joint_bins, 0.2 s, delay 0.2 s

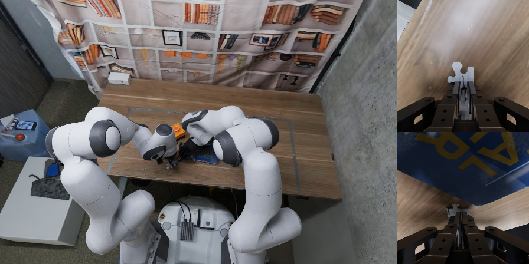R joints 19 34 8 -119 55 129 -9, 405 107 23, -41 57 -71, -82 -57 1, 1. L joints 47 22 -51 -152 51 159 141, 381 152 27, 0 0 -100, 84 55 0, 10. Camera -168 -22 1219, 54 3 -84, 6 -100 1

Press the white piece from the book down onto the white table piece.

128 128 128 128 128 128 128 0 121 132 137 130 137 130 122 29
